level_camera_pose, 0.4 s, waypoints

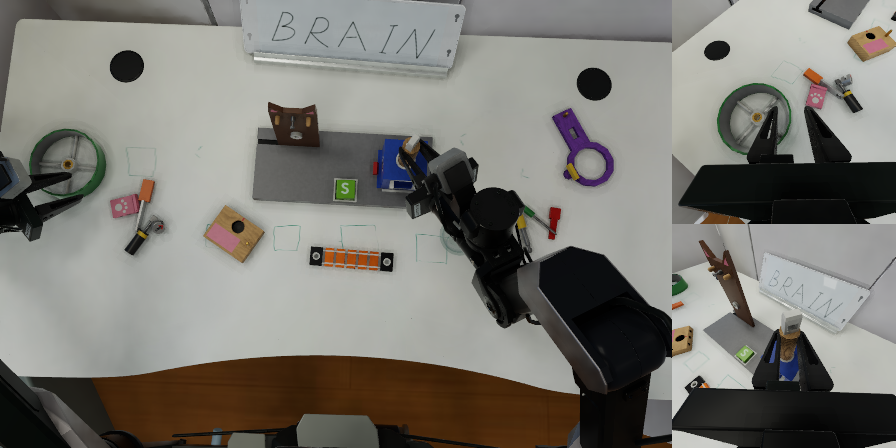R 110 810 244, -49 28 82, 86 0 52, 24. L -416 893 208, 69 57 44, 54 -1 -84, 39. Camera 951, 0 99 17, 100 0 0
R527702311451528582586500552024 L396723302569557544554499416039

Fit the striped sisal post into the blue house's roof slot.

R527702311471528592595499530000
